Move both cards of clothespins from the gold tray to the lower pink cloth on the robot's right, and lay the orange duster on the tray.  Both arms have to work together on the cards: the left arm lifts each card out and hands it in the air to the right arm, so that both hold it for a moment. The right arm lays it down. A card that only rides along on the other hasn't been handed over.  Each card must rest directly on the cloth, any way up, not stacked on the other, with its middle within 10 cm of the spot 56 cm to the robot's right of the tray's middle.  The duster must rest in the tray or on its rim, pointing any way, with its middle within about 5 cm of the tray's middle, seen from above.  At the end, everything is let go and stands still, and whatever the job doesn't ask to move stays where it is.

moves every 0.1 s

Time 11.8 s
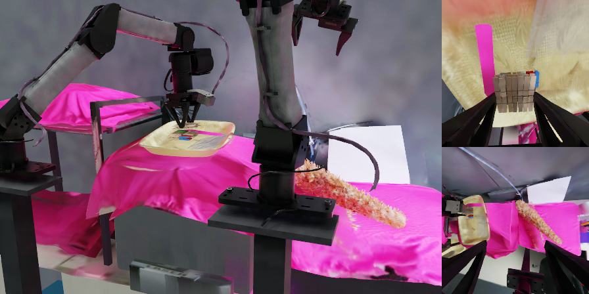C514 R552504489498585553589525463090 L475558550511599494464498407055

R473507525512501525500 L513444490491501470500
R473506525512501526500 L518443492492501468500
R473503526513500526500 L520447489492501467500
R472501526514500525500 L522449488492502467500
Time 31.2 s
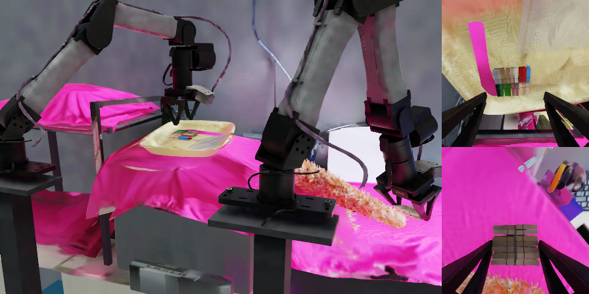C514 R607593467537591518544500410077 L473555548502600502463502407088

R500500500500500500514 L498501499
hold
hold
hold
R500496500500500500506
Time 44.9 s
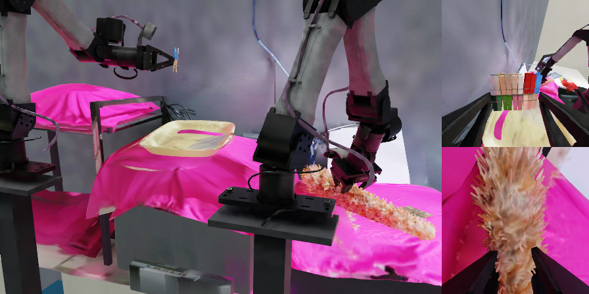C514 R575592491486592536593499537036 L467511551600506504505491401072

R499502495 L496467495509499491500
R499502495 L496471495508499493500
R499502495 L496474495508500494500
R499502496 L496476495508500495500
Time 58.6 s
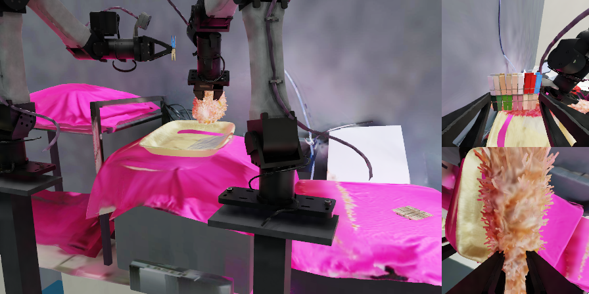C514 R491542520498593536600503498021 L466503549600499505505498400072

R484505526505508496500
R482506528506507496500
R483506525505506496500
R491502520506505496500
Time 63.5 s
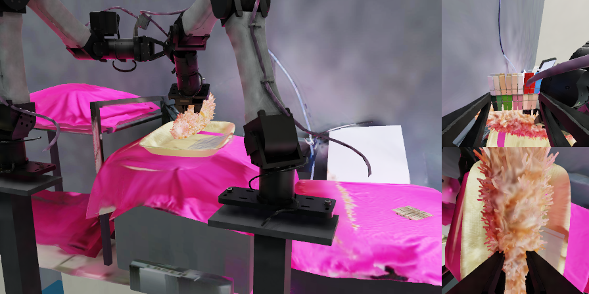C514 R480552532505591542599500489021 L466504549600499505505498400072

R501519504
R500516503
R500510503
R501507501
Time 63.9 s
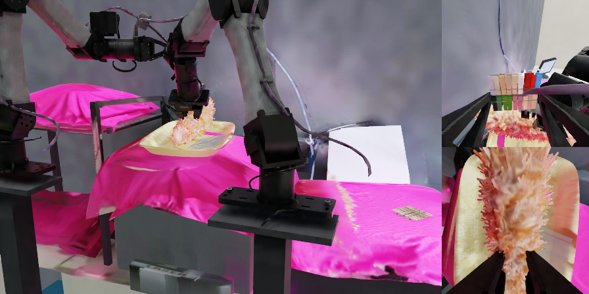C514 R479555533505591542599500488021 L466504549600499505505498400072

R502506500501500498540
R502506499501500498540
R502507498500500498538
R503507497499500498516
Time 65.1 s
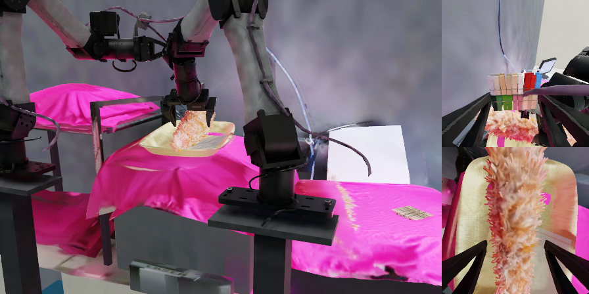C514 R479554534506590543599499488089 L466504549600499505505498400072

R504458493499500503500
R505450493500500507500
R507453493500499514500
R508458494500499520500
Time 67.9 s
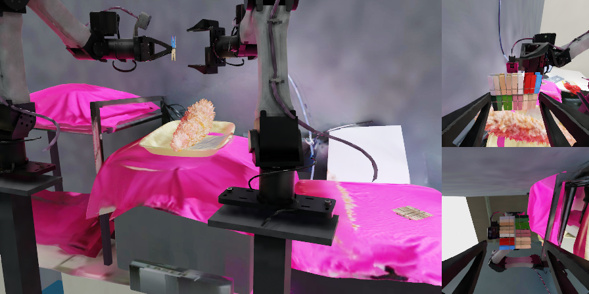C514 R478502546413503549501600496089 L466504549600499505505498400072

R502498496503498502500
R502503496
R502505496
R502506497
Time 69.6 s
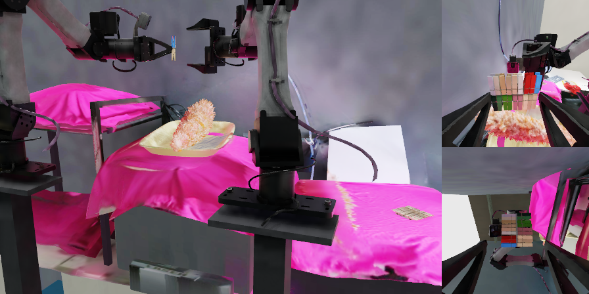C514 R478501545412501547500600497089 L466504549600499505505498400072

R502501500
R502501500
R501502501
R501502501
R502502501
R502502501
R495502503
R489503505
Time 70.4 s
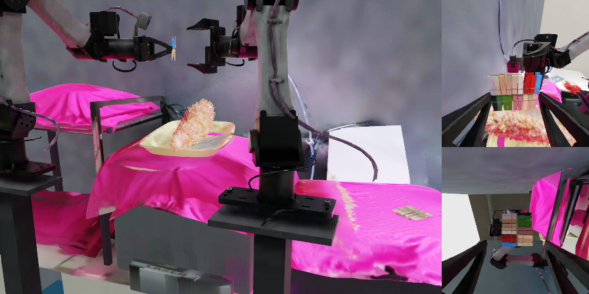C514 R478502545412501547500600497089 L466504549600499505505498400072

R481503508501500500500
R476500510
R475494510504500500500
R483490509504501500500
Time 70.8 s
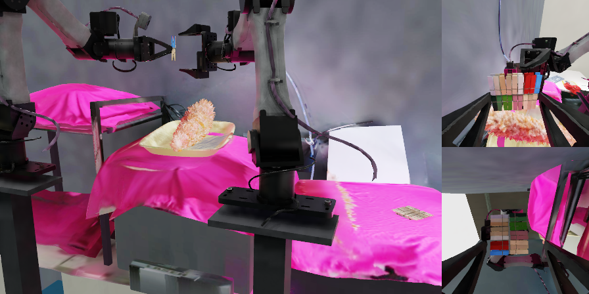C514 R472505546411502545500600496089 L466504549600499505505498400072

R488489509504502500500
R490490509504502500500
R489492509503502500500
R488494508503502500500
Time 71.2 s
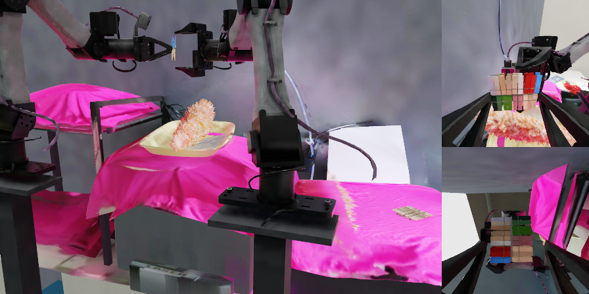C514 R469504548411501546500600497089 L466504549600499505505498400072

R489494507
R490493507
R490492508
R490491507
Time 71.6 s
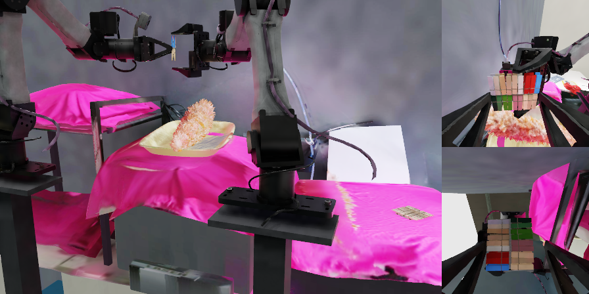C514 R467504549411501546500600498089 L466504549600499505505498400072

R492492506502501500494
R495494504502501500494
R496494504502501500488
R497495504501501500488
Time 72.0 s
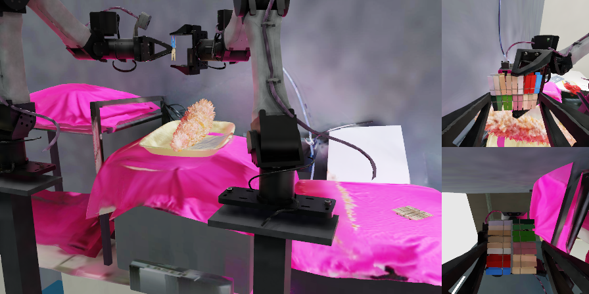C514 R466504549411501546500600498077 L466504549600499505505498400072

R497495504501501500488
R497495504501501500488
R497496503501501500488
R497498503500501500488
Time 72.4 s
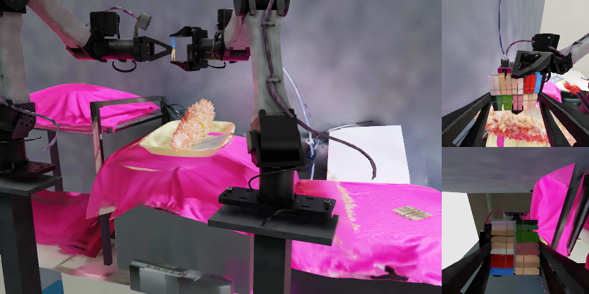C514 R466503549411500546500600499065 L466504549600499505505497400072

R497498503500501500488
R497498503500501500494
R497498503500501500494
R497498503500501500494
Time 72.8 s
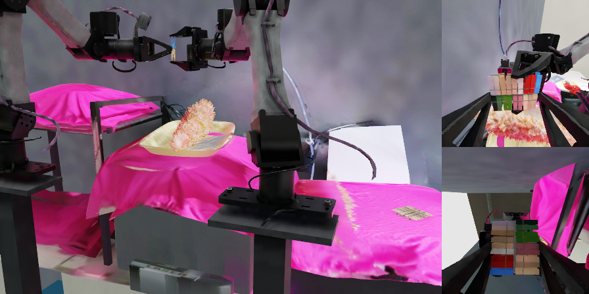C514 R466503549411500546500600499064 L466504549600499505505497400072

R497498503500501500504
R498498502 L501499499
R498498502 L501499499
R499499502
R499499501
R499499501
R499499501
R499499501
R499499501
R499499501
hold
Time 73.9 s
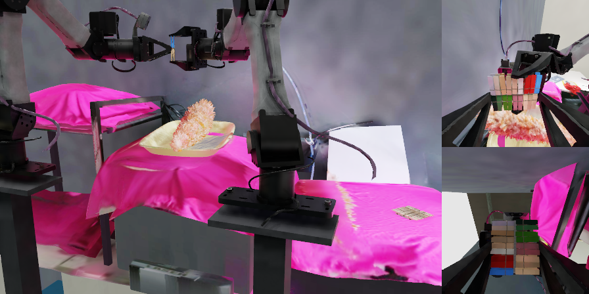C514 R466503550411500546500600499064 L465504550600499505505497400072

hold
L500499500500500500517
L501500500500500500517
L501500499500500500512
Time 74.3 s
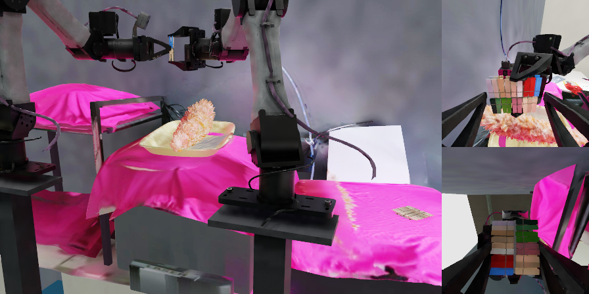C514 R464503550412500548500600499064 L465503550600498506506498400087

R503499499
R503498499 L501502499
R503498498 L500502498
R506498497 L499502498
R509499496 L498503498
R520501491501498498500 L493502498
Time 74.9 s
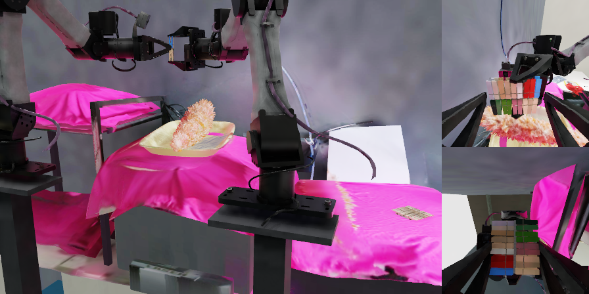C514 R465503550413501548500600499065 L465503550600498506506499400088

R529504485501498496500 L489501498
R541508480500498493500 L487501496
R544506475501497490500 L484499496
R540501472503496490500 L485496494
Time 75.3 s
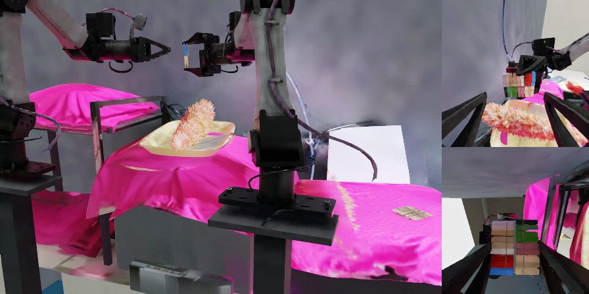C514 R477508549414508551506600495065 L462504551600498508508498400088

R537503470504495488500 L485495493
R536510468503494487500 L486496492499503501500
R538515468501494486500 L485497492499503501500
R527512472500494490500 L488498493498503501500
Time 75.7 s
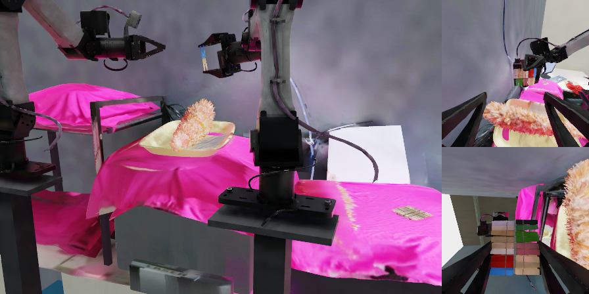C514 R489510544416518551519598496065 L459502551600498507507499400088

R527513471500494490500 L489500493498503501500
R528512470501494489500 L488500493498503501500
R534512468501494488500 L486500493498502501500
R528504473502495491500 L488499493498502501500
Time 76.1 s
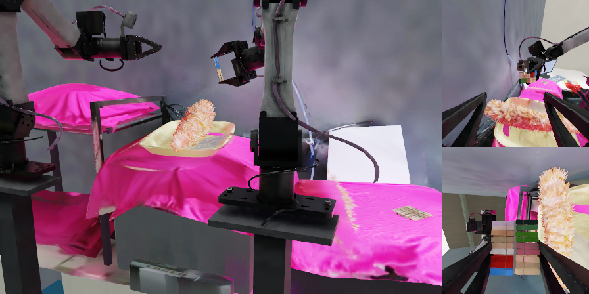C514 R499518539419530550530595492065 L456502551600498507507499400088

R528501473503494491500 L489498492498502501500
R527500472503493491500 L489498492498502501500
R532501470503494489500 L486500493497502501500
R525499475503495493500 L489500493497502501500
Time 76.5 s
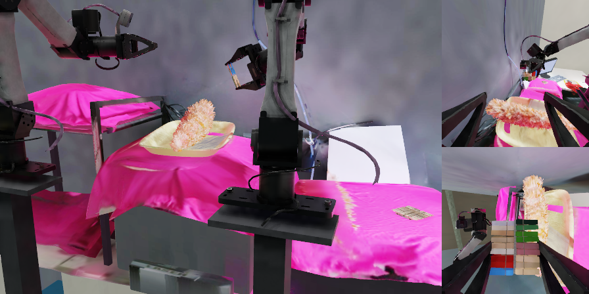C514 R509521535422540549541591492065 L453501551600497507507500400088

R526502474502495492500 L489500493497503502500
R527504474502495491500 L489500492497503501500
R533505473502495489500 L486499493497502501500
R527505477501496493500 L489499493497502501500
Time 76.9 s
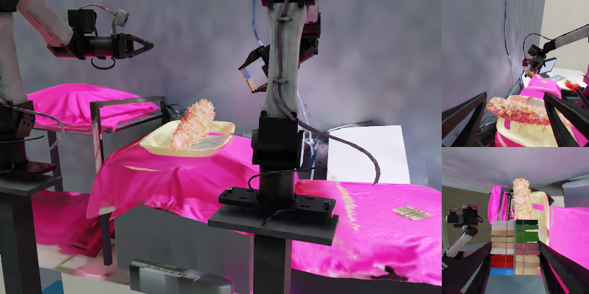C514 R519523530427548548552585494065 L450501551600498507507500400088

R527510477500497492500 L490499493498502501500
R528514476499496492500 L490500492497503501500
R533517475499497491500 L489501493497502501500
R527512480499497494500 L491501493496502501500
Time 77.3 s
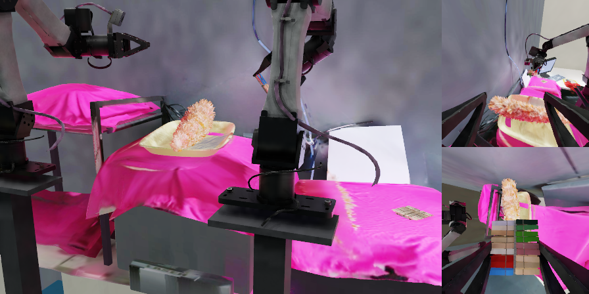C514 R529527525432556548561579495065 L448501551600497507507501400088

R527513480498497493500 L493501493497502501500
R527514480499497492500 L494500493497503501500
R532516477499497491500 L494501493496502501500
R526512480498498494500 L495501494496502501500
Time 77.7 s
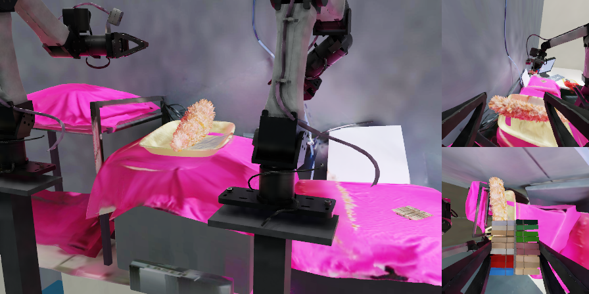C514 R539532520439564547570571495065 L447501550600497507507501400088

R526514480498498494500 L496501493496502501500
R527514480498497493500 L496501494496502501500
R532515478499498492500 L496501494496502501500
R525512481499498495500 L496501494496501501500
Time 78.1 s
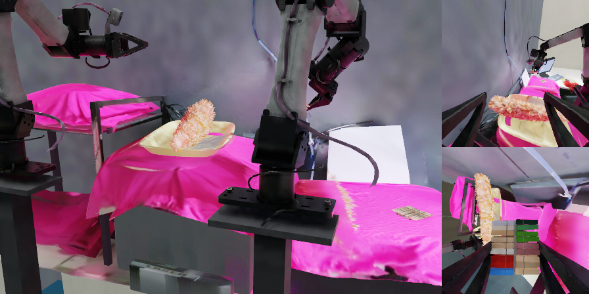C514 R549536516447571546578563494065 L447500550600497506506501400088

R526512481499498494500 L497501494496501501500
R526513480499498494500 L497501494496501501500
R531515479498498492500 L497501495496501501500
R525512482499499495500 L497502495496501501500
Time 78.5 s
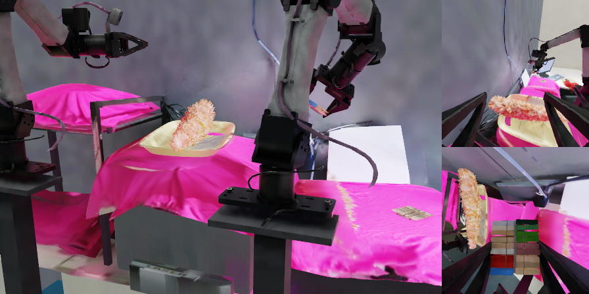C514 R560540512455577546584553494064 L446500550600497506506501400088

R525513482499499495500 L497502495496501501500
R526514481499498494500 L497502495496501501500
R532516479499498492500 L497502495496501501500
R524513483499499495500 L497502495496501501500
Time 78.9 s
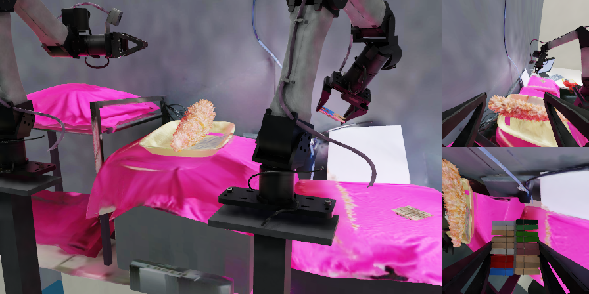C514 R569545507463582544589545493064 L446500550600498506506500400088

R525515484500499494500 L497501496497501501500
R526517485500498493500 L498501497
R531522483500498491500 L499501498
R522519484500499495500
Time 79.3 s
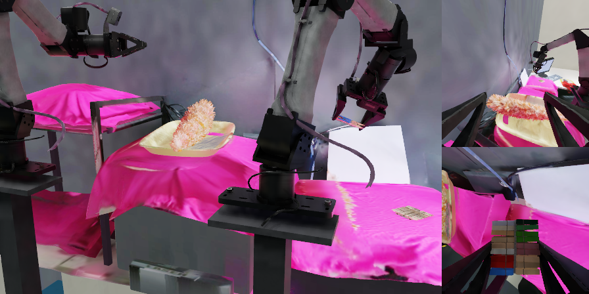C514 R579549503472586543594534493064 L446501549600498506506498400088

R521523484500499494500
R520527484500498494500
R524533482499498492500
R518527485499499495500
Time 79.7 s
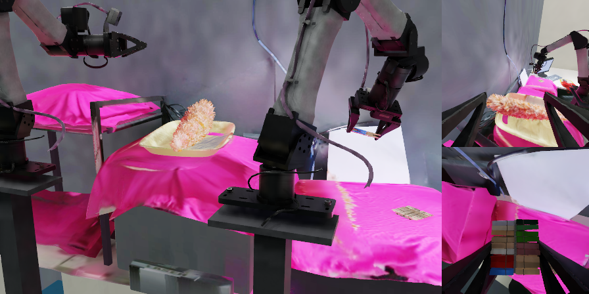C514 R587556500481589542597524493064 L446501549600499506506498400088

R520528485500499494500
R521528486501499493500
R524534484501499491500
R518529486500499494500
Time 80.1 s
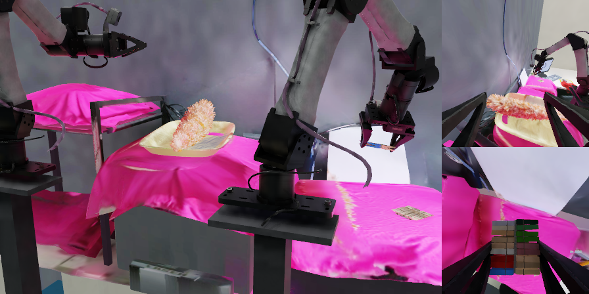C514 R595564496491591541599513493064 L446501549600499505505498400088

R518530487500499494500
R519532489501499493500
R519535487501499493500
R515543486501500495500
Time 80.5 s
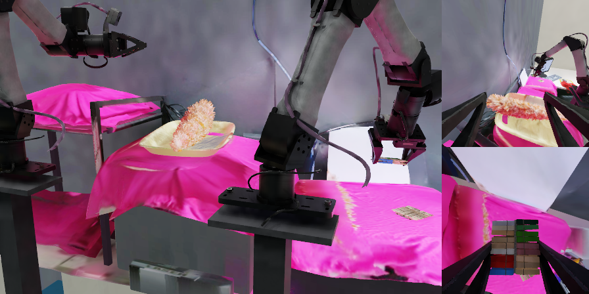C514 R602573493499592540600504493064 L446501549600499505505498400088

R512545489501499496500
R506536493
R502534496
R499533497
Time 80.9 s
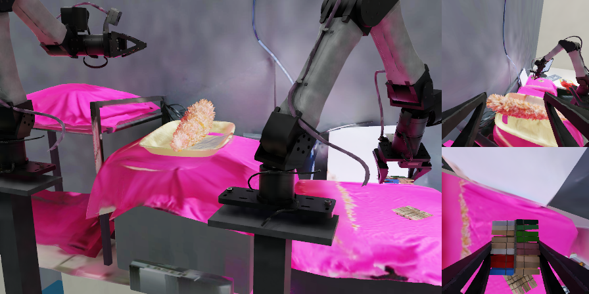C514 R606584492503592539600499494064 L446501549600499505505498400088

R496531496503500502500
R493530494502500503500
R493521494502500503500
R494514495502500503500
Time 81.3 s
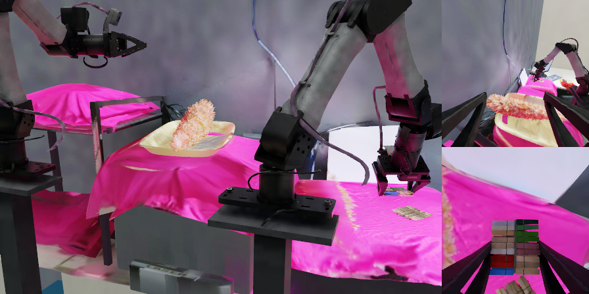C514 R606591492505592540600498494064 L446501549600499505505498400088

R494509495502500503500
R492508494501500504500
R490508493501500505520
R489508492501500506520
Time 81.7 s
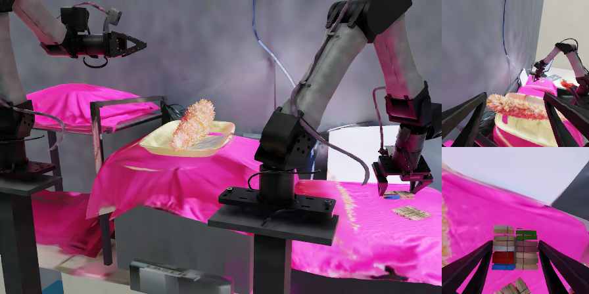C514 R607591493506591541600496494077 L446501549600499505505498400088

R489508493501500506514
R489508492501500506500
R489508493501500506500
R489508493501500506500
R488505493501500506506
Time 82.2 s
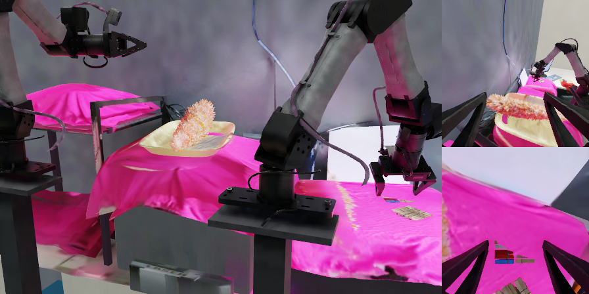C514 R607591493506591541600496494085 L446501549600499505505498400088

R488501493501500506506
R488490493501500506500
R488479493501500506500
R487464494501500506500
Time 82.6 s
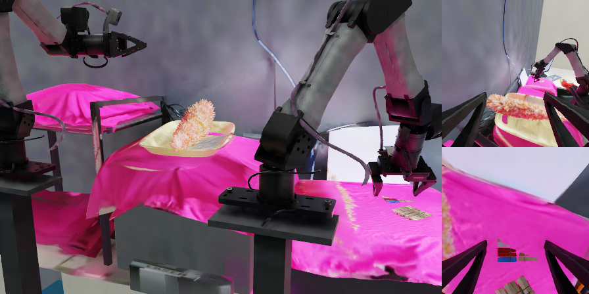C514 R606590492504592539600498494089 L446501549600499505505498400088

R488450497502500504500
R491452499503500503500
R489452500502500503500
R485457498501500505500
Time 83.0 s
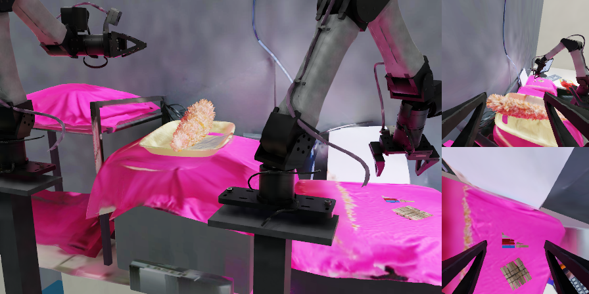C514 R607577492506591540600496494089 L446501549600499505505498400088

R482460497500500506500
R483468498501500505500
R484471499501501505500
R484475498501501506500
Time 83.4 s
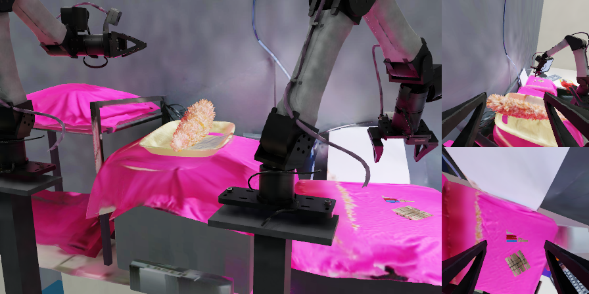C514 R605569492505592540600497494089 L446501549600499505505498400088

R485475499501501505500
R487474500502500504500
R487476500502500504500
R488478500503500504500
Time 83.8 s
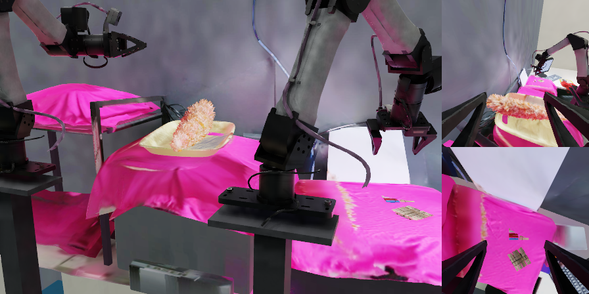C514 R604564492504592539600498494089 L446501549600499505505498400088

R488483499502501504500
R488483499503501504500
R489482500503501503500
R490480501503500503500
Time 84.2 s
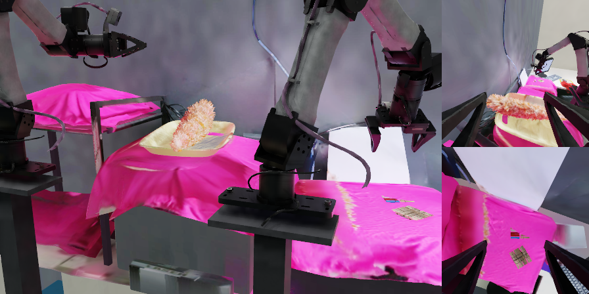C514 R603563492504592539600498494089 L446501549600499505505498400088

R490480501503500503500
R491483501503500503500
R490486499503500503500
R490488499503500503500
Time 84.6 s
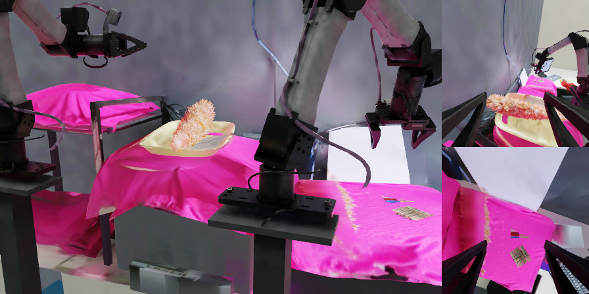C514 R603561492504592539600498494089 L446501549600499505505498400088

R491488500503500503500
R491488500503500503500
R491489500503500503500
R491489500503500503500
R491488500503500503500
R491488500503500503500
R491488500503500503500
R491488500503500503500
R492488500503500503500
R492489501503500502500
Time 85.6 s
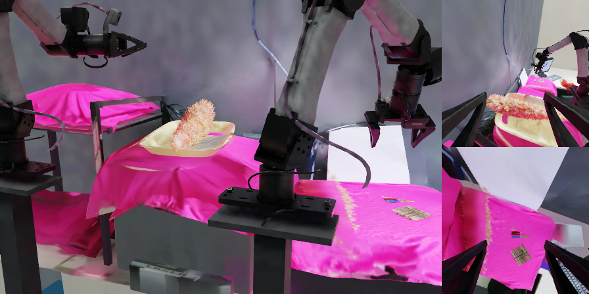C514 R602560492504592539600499494089 L446501549600499505505498400088

R493492501503500503500
R493493501503500503500
R493493501503500503500
R493493501503500503500
R493493501503500503500
R493493501503500502500
